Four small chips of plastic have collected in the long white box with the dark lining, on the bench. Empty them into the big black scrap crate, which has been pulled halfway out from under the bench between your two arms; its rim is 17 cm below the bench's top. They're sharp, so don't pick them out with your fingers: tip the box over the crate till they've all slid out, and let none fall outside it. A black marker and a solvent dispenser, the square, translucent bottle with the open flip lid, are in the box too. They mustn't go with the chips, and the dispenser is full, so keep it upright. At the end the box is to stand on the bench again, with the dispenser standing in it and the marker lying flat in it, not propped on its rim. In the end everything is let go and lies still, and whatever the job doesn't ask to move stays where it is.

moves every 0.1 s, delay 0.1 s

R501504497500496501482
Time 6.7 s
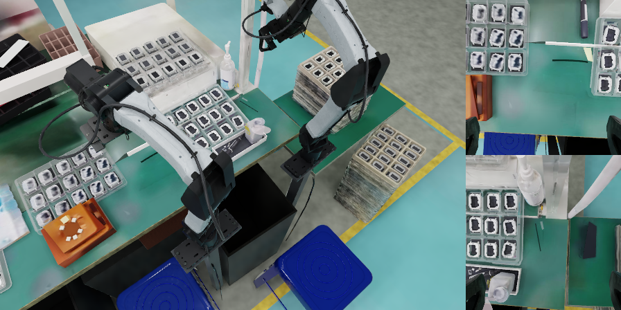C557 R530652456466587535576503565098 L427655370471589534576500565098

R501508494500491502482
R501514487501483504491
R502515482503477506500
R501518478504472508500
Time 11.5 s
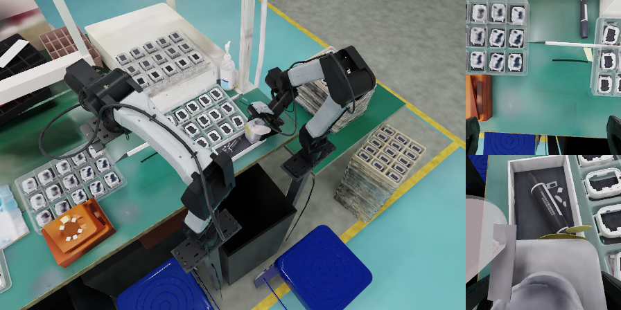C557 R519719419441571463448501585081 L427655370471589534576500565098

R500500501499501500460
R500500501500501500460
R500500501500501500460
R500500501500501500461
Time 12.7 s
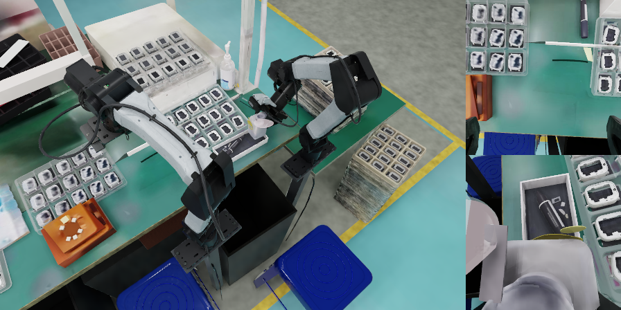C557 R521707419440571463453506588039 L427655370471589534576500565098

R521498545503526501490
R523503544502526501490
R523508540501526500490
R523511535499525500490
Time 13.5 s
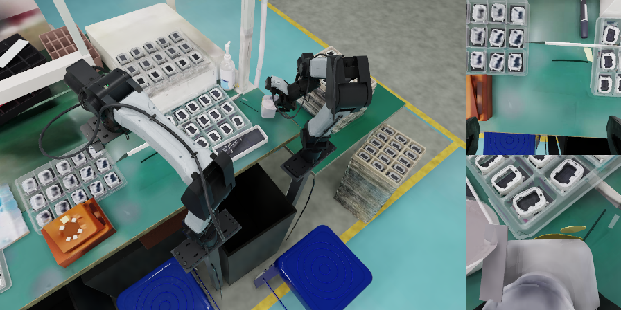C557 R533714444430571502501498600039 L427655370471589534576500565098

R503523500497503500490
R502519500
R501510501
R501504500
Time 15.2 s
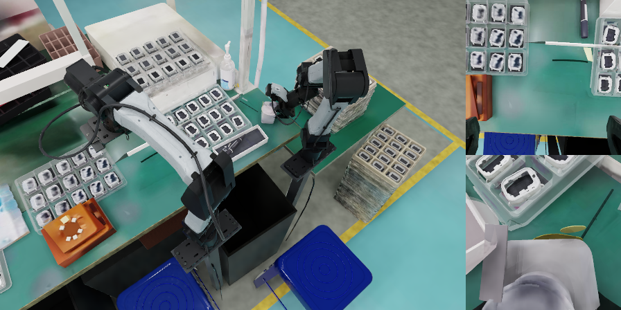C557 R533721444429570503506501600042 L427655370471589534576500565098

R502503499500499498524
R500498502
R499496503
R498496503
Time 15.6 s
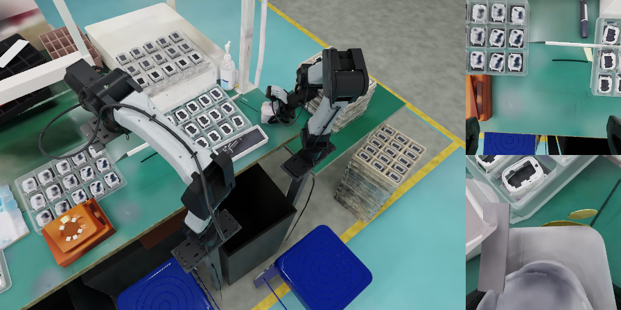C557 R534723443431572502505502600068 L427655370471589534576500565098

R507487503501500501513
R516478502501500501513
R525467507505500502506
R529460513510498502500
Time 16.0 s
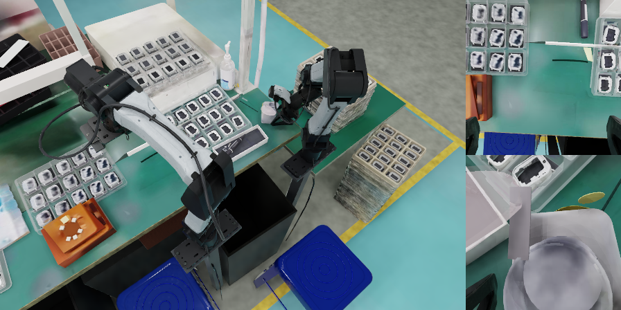C557 R538721440431572498508510599080 L427655370471589534576500565098

R525454507513490497500
R519451501516483492500
R505455495518477487500
R495462491518476483500
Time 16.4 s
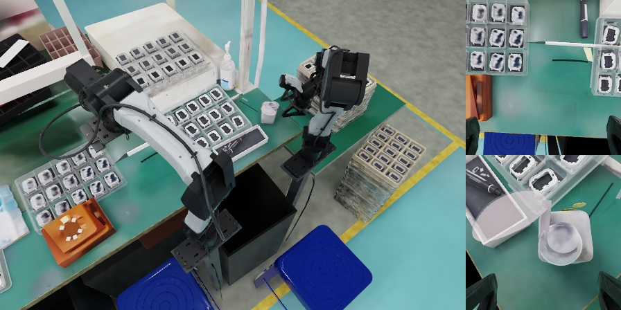C557 R545706439433574496500506600080 L427655370471589534576500565098

R483470486514475482500
R477474484512477481500
R472482483509481481460
R469486483509484481460
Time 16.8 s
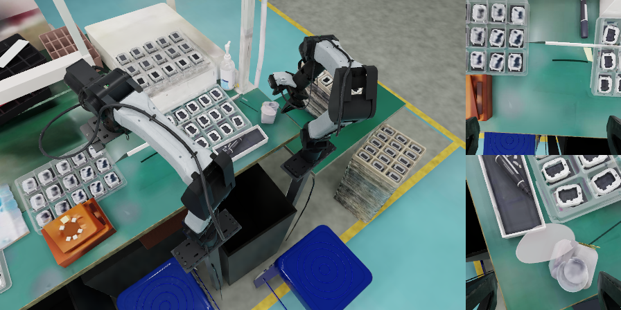C557 R537696433449585489467492594069 L427655370471589534576500565098

R466494483509486481474
R464499484510487481492
R463505483510489481500
R461508483511489481500
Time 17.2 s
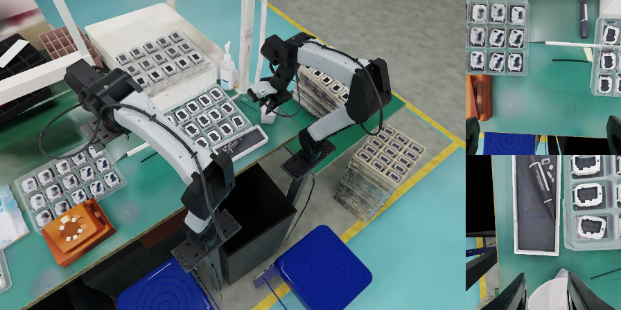C557 R524695424469594485440493580033 L427655370471589534576500565098

R460511482513489483500
R458513482514489484500
R461516483513490487500
R464518486512491489500
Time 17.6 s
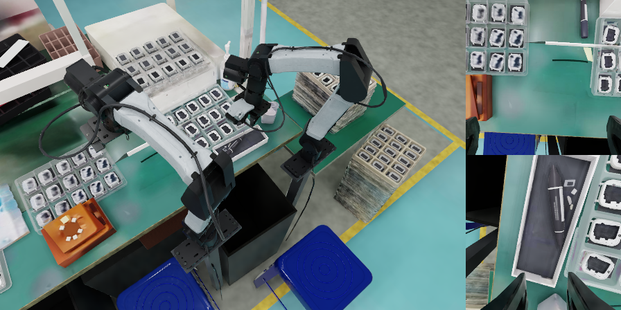C557 R511701414492599490423501564033 L427655370471589534576500565098

R473520492510494493500
R479522496508497497500
R488520501506500500500
R496520503504501500500
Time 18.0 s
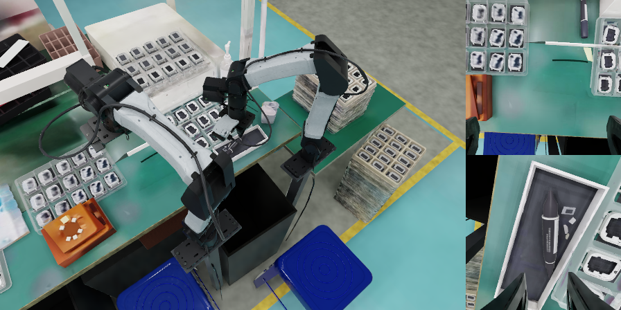C557 R502709410500600497417502556033 L427655370471589534576500565098

R504515502503502498500
R505510501502501497500
R503505501
R502504500
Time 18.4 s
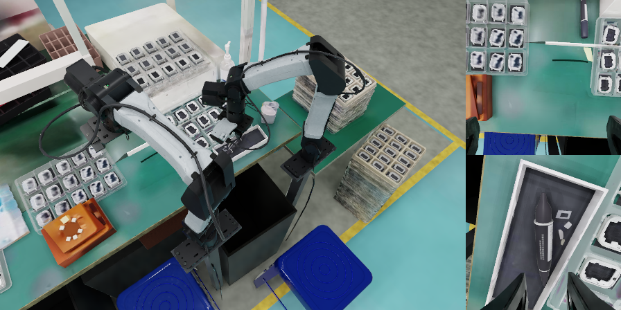C557 R502712410500600499418501557033 L427655370471589534576500565098

R502504500
R502504500
R502504500
R501502500
hold
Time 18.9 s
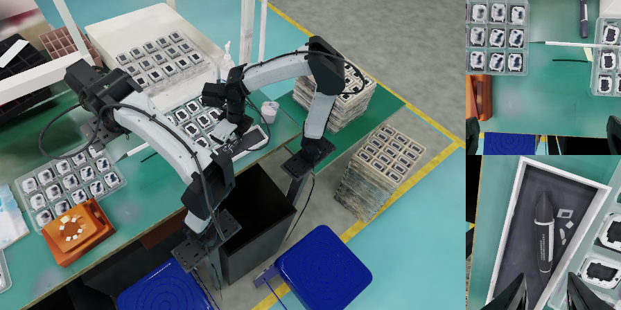C557 R502713410501600500418501557033 L427655370471589534576500565098

hold
hold
R501509499
R503517499
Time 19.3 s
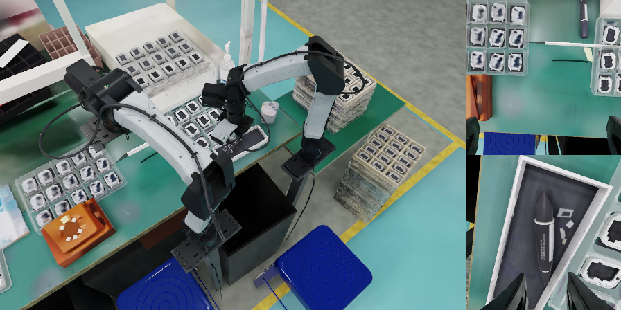C557 R502713410501600500418500557033 L427655370471589534576500565098

R505523499
R505523500
R503520500
R503517500
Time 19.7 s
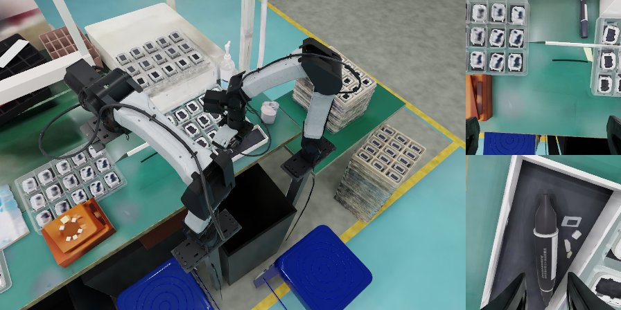C557 R503721410501600500418500557033 L427655370471589534576500565098

R502514500
R502512500
R501507500
R501503500
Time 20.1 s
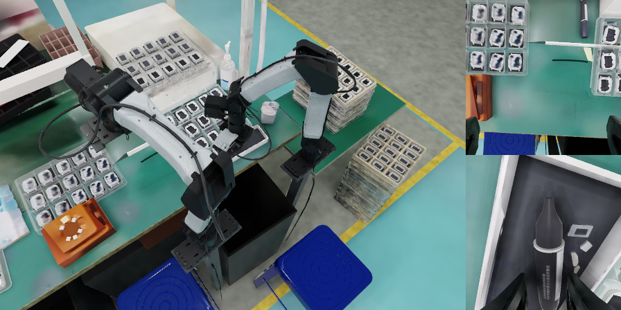C557 R503725410501600500418501557033 L427655370471589534576500565098

L504503502501504500494
L509507505503508499494
R500500500500499500467 L517512509506516499500
R500501500500499500467 L524512513509522500500
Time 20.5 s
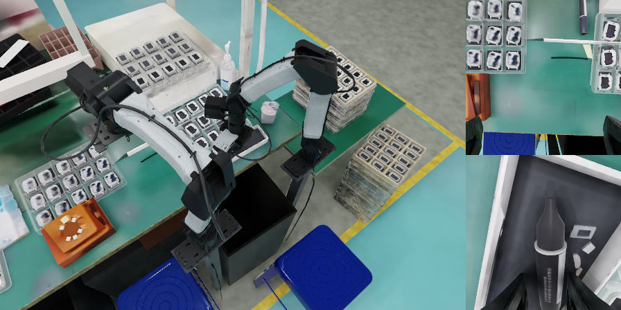C557 R503726410501600500418501557025 L428658370473590534578499563093

R500500500500499500484 L530513514511527500500
R500500500500499500484 L532514516512529499500
R500500500500500500484 L533516517513531499500
R500500500 L533516518514531499500
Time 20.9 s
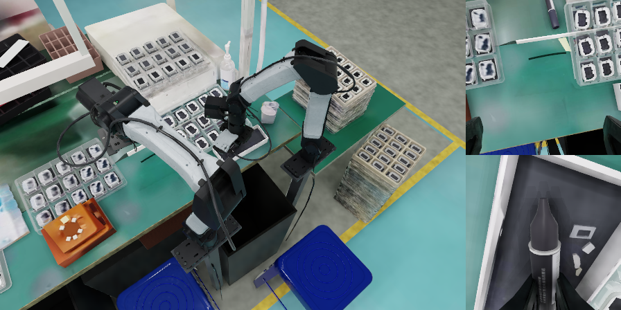C557 R503726410501600500418501557017 L436664374484587546590493543093

R500489498 L534515518514531499500
R500478496 L534514518515531499500
R498456497 L535514518515532500500
R490436501501502505490 L536514517515532500500
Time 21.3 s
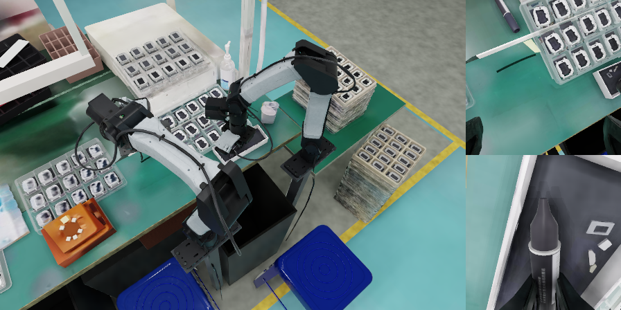C557 R507724409507600499418507556017 L445672378501582557598487516093

R486438508502512510490 L537513517516532500500
R492452512502520510490 L536513517517532499500
R503469514501527506490 L536513516517532499500
R506477516501530505490 L536514516517532499500
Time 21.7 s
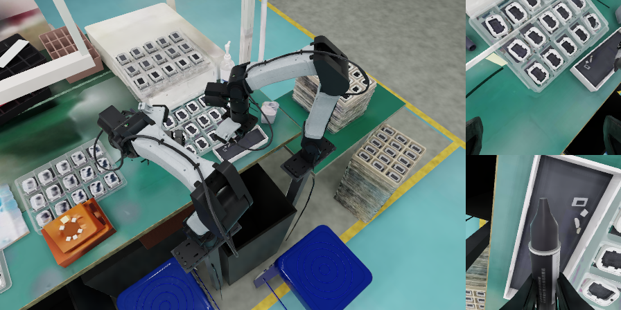C557 R507710410505600499423504564017 L455680382521576562598485485093

R506478516502531506490 L536516516516532498500
R507479516502532505490 L536517516516531498500
R510480516502532504490 L536518515517530498500
R511482516501532504490 L537519514517530498500
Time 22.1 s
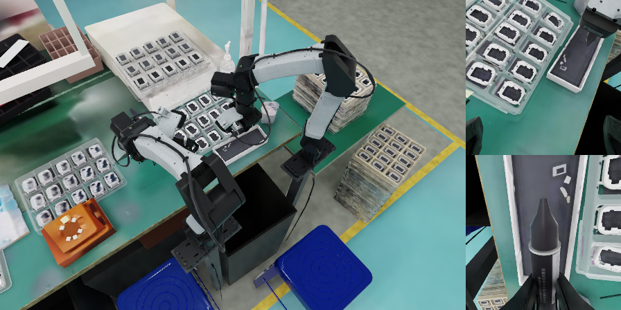C557 R511706414504600499445503584017 L465688386541568560588487454093

R511482515501532504490 L537522514516529497500
R512483514501531504490 L538525514516528496500
R511485513501528503490 L535528513514523496500
R510486511501525503490 L532529512512519496500
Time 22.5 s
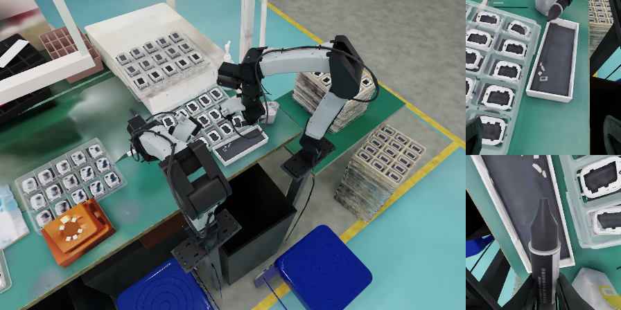C557 R515703419503600499472502596017 L475698390559561553571494430093

R508488509501521503490 L525526509509512496500
R507488508501518503490 L520524506505507495500
R506489507501516502490 L516519504502503495500
R505489506501514502490 L514517503501501494500
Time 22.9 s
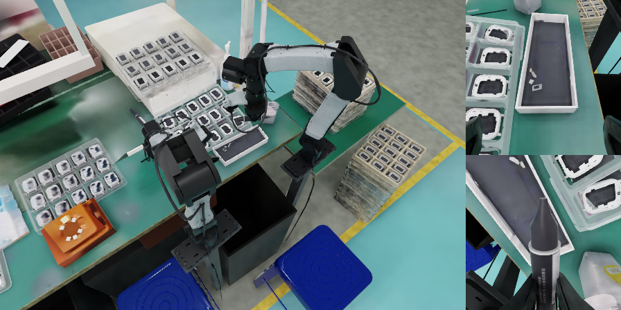C557 R518702421503600499491501600017 L481709394565558550561501420093

R502490504501510503490 L510509501499499494500
R500490503501507503490 L508503499498499494500
R500490503501504503490 L506497500500500495500
R500490503501503503490 L505497500501500495500
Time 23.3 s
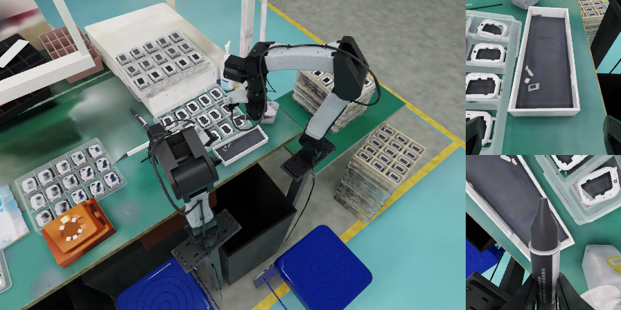C557 R519701422503600499499501600017 L483713394565557550561500421093

R499491503501503504490 L505497500501500496500
R497491503501502504490 L505497500501500496500
R497493502501502503490 L505497500501501496500
R497495502 L504497500501501497500
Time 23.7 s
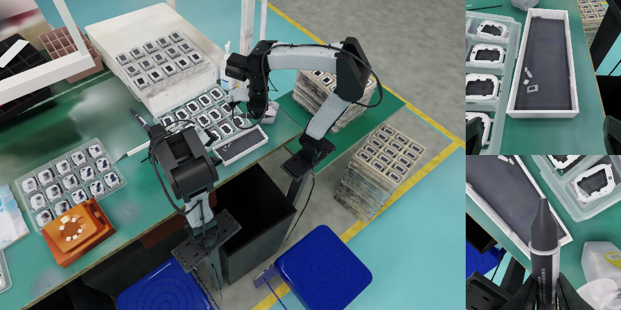C557 R520700422502600499501501600017 L484713394566556550561499421093

R498497501 L502498500
R499498500
hold
hold
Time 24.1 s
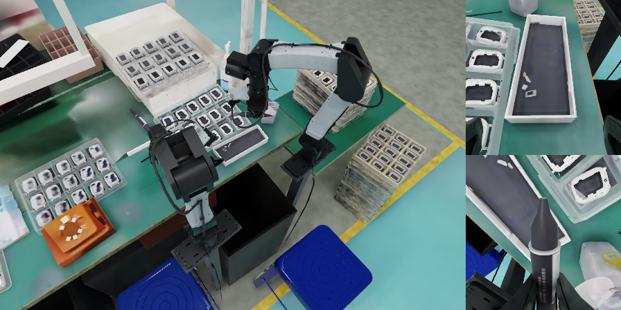C557 R519699422501600500502500600017 L484712394567554550561499421093

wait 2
L506506504500501500500
L512512509500503500500
L517517510498503500500
L517519509496502499500
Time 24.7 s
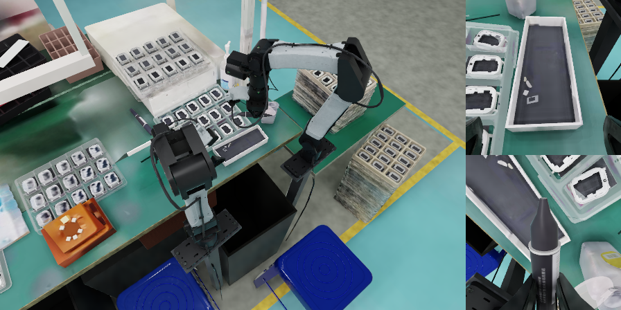C557 R519699422500600500502500600017 L487714397569553550558502418093

L514521506496500499500
L510523505495498500500
L508522503495497500500
L506520503495497500500
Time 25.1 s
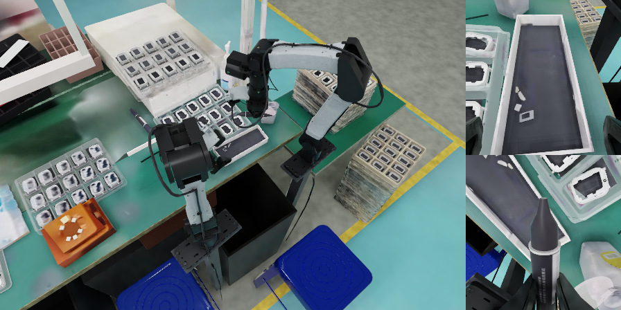C557 R519699422500600500502500600017 L492720400571552548555502417093

L504518502495497501500
L503516502495497501500
L501511502496497502500
L499508501497498502500
